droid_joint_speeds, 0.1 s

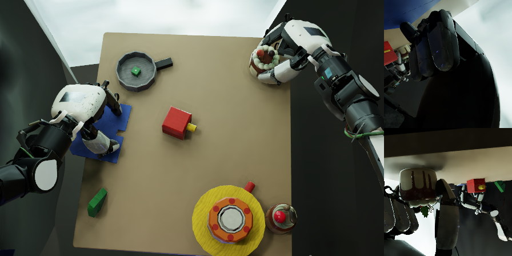R joints -36 -88 122 -33 23 15, 616 -155 22, -4 94 -34, -100 -4 -1, 51, tips 42 111 68, 46 35 74, 22 75 5, 35 74 -9, 46 75 -28. L joints 49 -59 60 133 36 -108, 448 164 9, -2 -83 -55, 100 -2 1, 55, tips 37 -115 75, 39 -34 77, 22 -73 14, 36 -74 -2, 50 -73 -16. Camera 174 10 870, 31 -1 -95, 5 -100 3

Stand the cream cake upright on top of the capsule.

[0.19, 0.25, -0.36, -0.13, -0.22, -0.03, 0.97, 0.000, 0.000, 0.000, 0.000, 0.000, 0.000, 0.000, 0.000, 0.000, 0.000, 0.000, 0.000, 0.000, 0.000, 0.000, -0.33, 0.27, -0.24, -0.47, -0.29, 0.61, 0.36, 0.000, 0.000, 0.000, 0.000, 0.000, 0.000, 0.000, 0.000, 0.000, 0.000, 0.000, 0.000, 0.000, 0.000, 0.000]
